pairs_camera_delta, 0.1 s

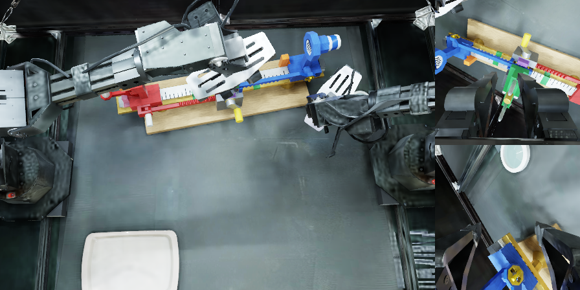R 284 -134 856, 42 -31 85, -47 74 49, 64. L 45 -117 682, 21 4 98, -85 49 17, 24. Camera 885, 0 -27 -96

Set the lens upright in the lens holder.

R: position x=+18 y=+0 z=+9 rotation rx=-2.2 ry=+0.0 rz=+7.6 grip=+1 | L: position x=+19 y=+25 z=-4 rotation rx=+2.5 ry=+4.6 rz=-3.3 grip=-1
